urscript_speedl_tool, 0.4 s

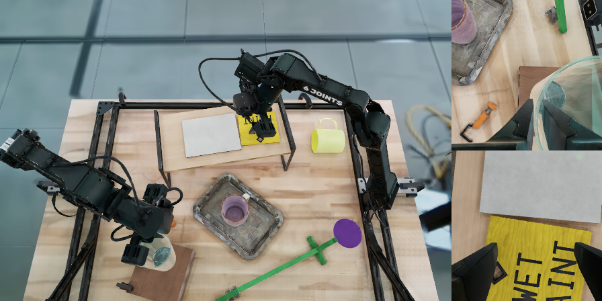R 61 871 503, -34 93 -11, -26 2 97, 61. L -169 818 161, 37 92 -15, -21 -7 -98, 6. Camera 1072, -1 91 43, 100 1 0

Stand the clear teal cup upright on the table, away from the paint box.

speedl(in_tool([0.000, 0.000, 0.000, 0.00, 0.00, 0.00]), a=5) # right
rq_move(65) # right
speedl(in_tool([-0.123, -0.271, -0.069, 0.46, 0.02, -1.16]), a=5) # left
rq_move(255) # left
